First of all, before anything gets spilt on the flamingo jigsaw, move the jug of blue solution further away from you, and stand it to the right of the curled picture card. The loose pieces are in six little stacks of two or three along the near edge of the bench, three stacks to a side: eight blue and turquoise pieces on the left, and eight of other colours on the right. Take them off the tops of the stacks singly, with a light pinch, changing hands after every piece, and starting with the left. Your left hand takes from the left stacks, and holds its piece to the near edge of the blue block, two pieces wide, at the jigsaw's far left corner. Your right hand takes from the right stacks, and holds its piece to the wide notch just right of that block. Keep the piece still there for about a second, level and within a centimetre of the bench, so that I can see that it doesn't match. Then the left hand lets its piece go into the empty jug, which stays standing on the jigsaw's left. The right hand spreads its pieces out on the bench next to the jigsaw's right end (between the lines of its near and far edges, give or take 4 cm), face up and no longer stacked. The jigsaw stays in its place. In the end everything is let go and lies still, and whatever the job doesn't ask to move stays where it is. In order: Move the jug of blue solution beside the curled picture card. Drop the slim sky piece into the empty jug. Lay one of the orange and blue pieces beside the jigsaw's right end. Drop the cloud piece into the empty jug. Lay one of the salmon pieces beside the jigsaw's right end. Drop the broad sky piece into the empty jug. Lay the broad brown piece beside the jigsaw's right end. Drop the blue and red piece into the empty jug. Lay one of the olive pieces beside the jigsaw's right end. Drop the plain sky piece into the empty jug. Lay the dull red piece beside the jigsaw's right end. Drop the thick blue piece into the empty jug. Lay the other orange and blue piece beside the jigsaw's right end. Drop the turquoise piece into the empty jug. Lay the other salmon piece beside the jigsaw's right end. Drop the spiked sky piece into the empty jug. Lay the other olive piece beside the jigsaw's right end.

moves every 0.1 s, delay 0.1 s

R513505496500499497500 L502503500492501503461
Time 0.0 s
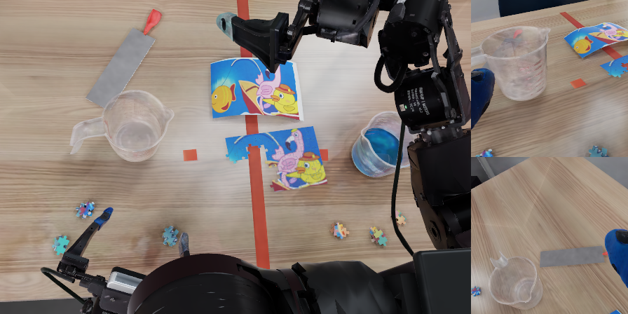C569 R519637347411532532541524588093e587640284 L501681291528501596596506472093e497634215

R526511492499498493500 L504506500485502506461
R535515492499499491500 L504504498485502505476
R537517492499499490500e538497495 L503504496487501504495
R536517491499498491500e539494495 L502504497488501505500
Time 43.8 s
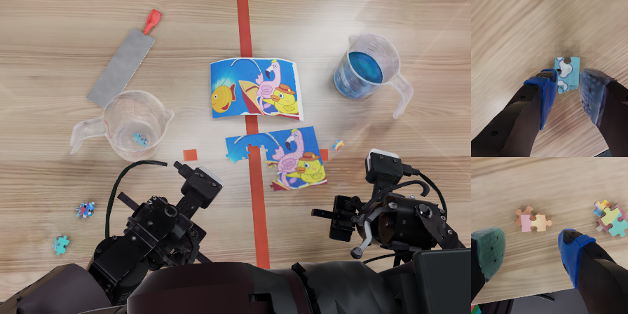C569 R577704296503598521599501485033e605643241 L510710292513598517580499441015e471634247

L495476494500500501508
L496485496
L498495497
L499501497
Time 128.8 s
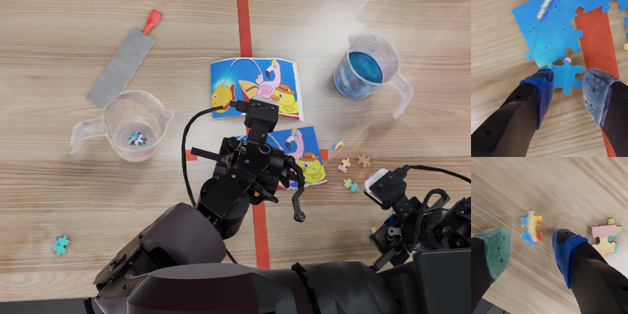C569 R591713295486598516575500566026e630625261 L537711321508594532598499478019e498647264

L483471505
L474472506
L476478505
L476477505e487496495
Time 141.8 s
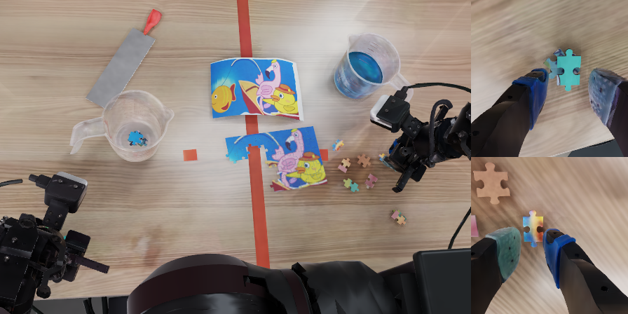C569 R598712326482598513556500583016e621628278 L470712287507598520595499469025e465624237

L500500499500499500495
L500500498500500500495
L500500499500500500495
L500500498499500500495
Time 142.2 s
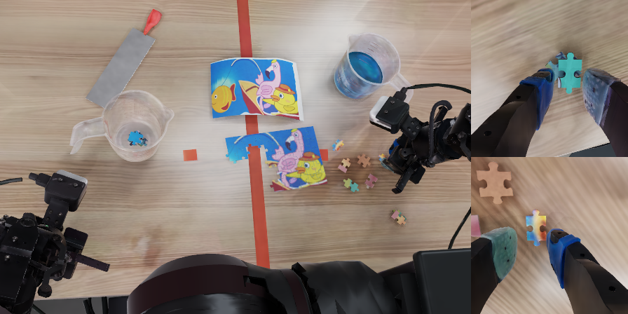C569 R597712326482598512556500583019e621628278 L470712287507598520595500469018e465624237

L499500498499500500495
L499500500500500500495
hold
hold
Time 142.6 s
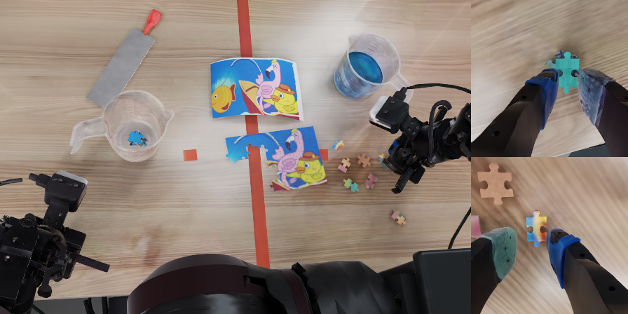C569 R597712326482598512556500583019e621628278 L470712287507598520595500469014e465624237

hold
R501490498 L500500500500500500508
R502479497500501500500
R506480484500504500507 L500495499
R510486472500507500507 L499489498
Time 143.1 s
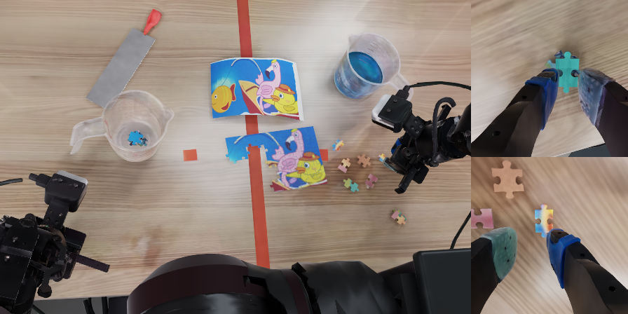C569 R597707325482597513557500582020e624626276 L471712287507598520595499469014e464624237

R510494470499505499500 L499490497
R510498471498504498500 L497488496
R507499474499504500500 L498487496
R507500475499504500500 L497487496
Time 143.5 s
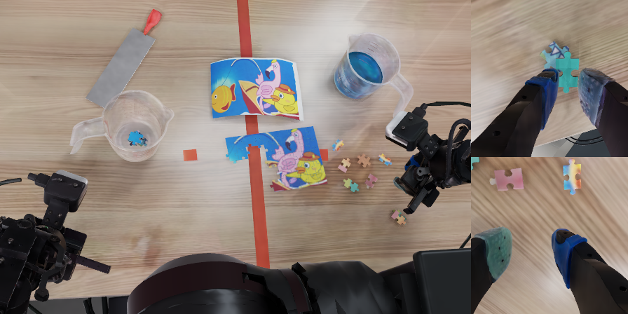C569 R599704315483598515563499578025e630621270 L471708286508598520595498469014e463620236

R507500479499503499500 L497489496
R504500486 L498493497
R503499489500502500500 L499497499
R503499490
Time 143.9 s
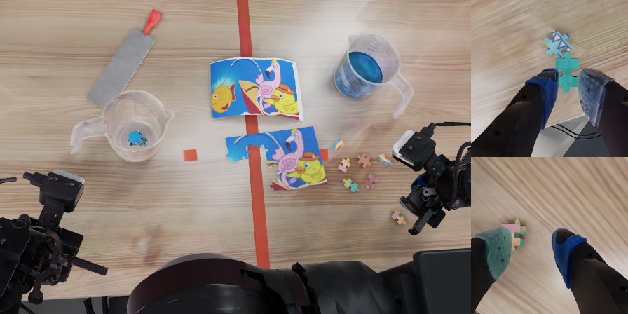C569 R601704308484598515565499576025e633618266 L470704285508598520595499469014e461616236

R503500490499502500500
R502500491
R502500492
R502500492500501501500
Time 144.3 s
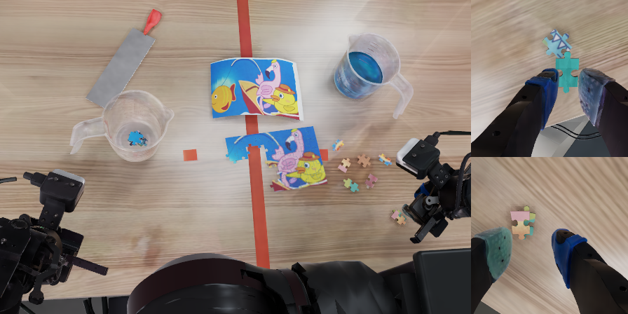C569 R602704305485598515567499574025e634617265 L470704285508598520595499469014e461616236

R502500493
R502500495
R501500498
hold
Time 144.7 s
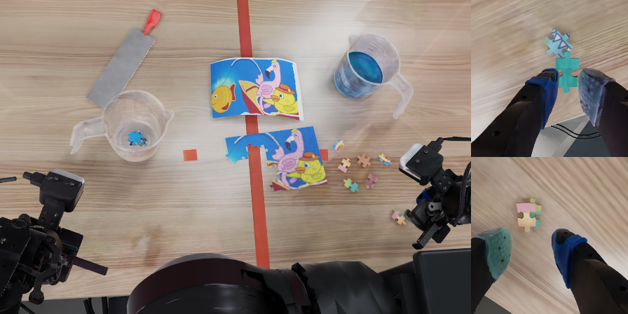C569 R602704303484598515568500574025e635616264 L470704285508598520595499469014e461616236

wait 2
R499505498 L509500505
R497510496 L519501510
R497513496 L530501518
R497514496 L535501522
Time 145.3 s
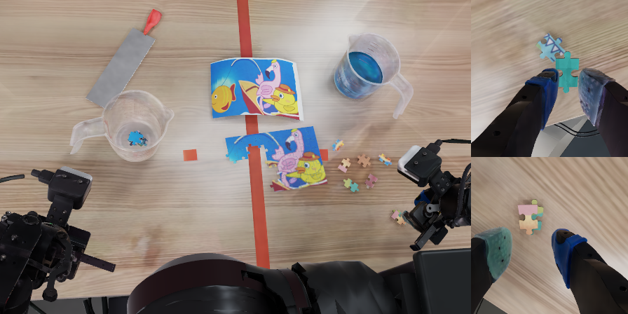C569 R602705302484597516568500573025e635616264 L472704285506598518595500470014e461617236

R498510497 L528499520
R498508497 L528499520
R499508499 L530500521
R499508499 L537500524
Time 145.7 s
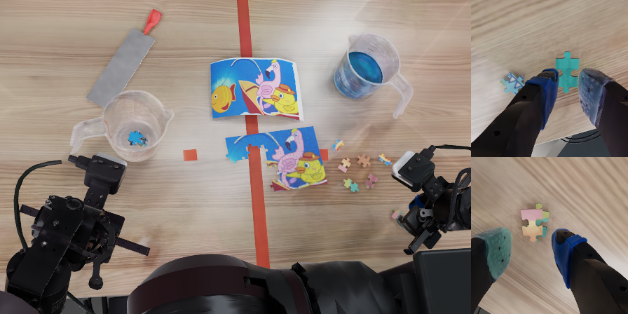C569 R601709302484597516569500573025e633619264 L484705291505598518595500470013e465626238

R498505499 L525499518
R498504500 L525499518
R499504500 L529501519
R499505500 L537500524
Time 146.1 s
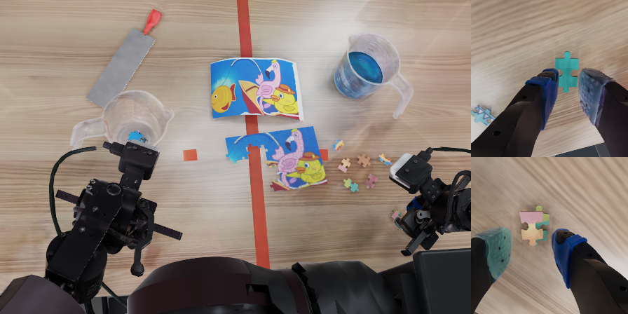C569 R601711301484597515569500573025e632620264 L494705297506598518595500470013e470633242

R499503500 L526499519
R499502500 L525499518
L529500519
L537500523
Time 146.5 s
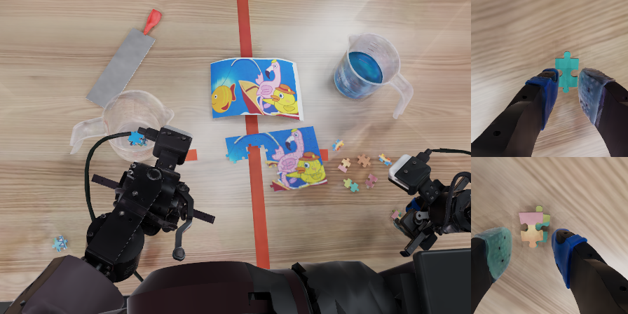C569 R601712301484598515569500573025e632621264 L503706302506598518595500470013e476638247

L526499519
L525499518
L528500519
L536499523
